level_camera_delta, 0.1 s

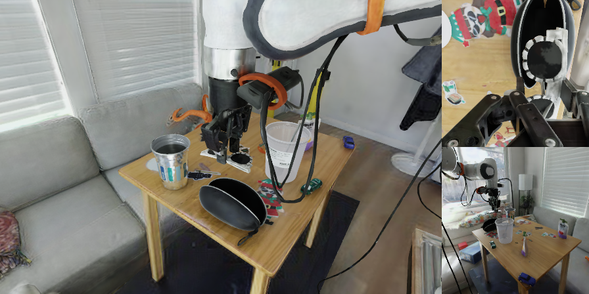R 20 290 444, 2 100 1, -59 2 -81, 44. Camera 441, 1 53 85, 100 -1 0

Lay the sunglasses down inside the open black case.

R514535477507506496476
